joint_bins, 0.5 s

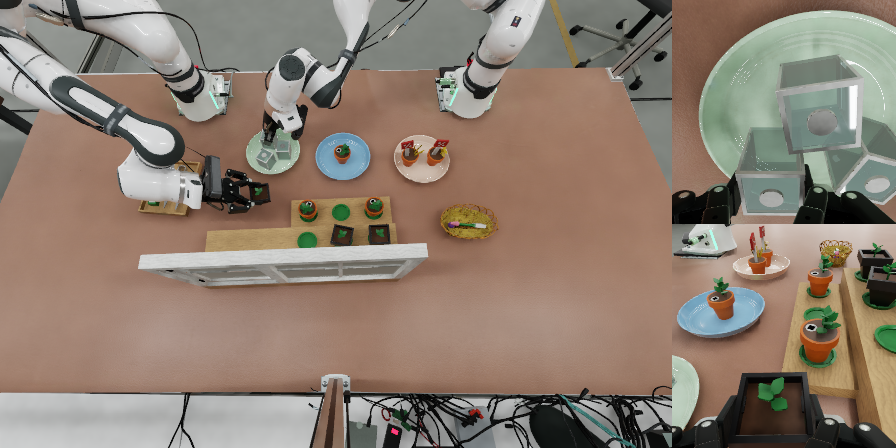R joints -58 50 71 -139 21 153 -114, 431 -233 117, -16 81 -56, 98 19 0, 61. L joints 61 -68 -121 -87 -88 128 -113, 174 -238 56, -6 -40 -91, 99 -15 0, 49. Camera 823 26 935, -33 -2 -94, 0 100 -2

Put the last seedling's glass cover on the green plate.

128 128 128 128 128 128 128 133 129 126 127 129 126 129 129 97
